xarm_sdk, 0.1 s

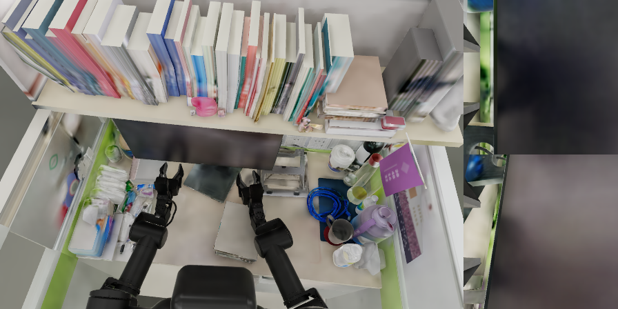R 572 -70 126, 95 25 -19, 25 -97 -1, 52. L 588 235 118, 99 -1 -12, -1 -100 0, 52. Camera 26 -26 1264, 49 2 -87, 8 -100 2
right.set_servo_cartesian([571.7, -70.3, 125.8, -177.8, -79.1, 12.4])
right.set_gripper_position(415)
left.set_servo_cartesian([587.9, 235.4, 118.4, -178.8, -83.0, -2.0])
left.set_gripper_position(417)

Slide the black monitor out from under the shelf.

right.set_servo_cartesian([595.8, -65.5, 122.5, -182.2, -80.0, 16.8])
right.set_gripper_position(412)
left.set_servo_cartesian([604.5, 233.3, 117.2, -180.8, -83.2, 0.0])
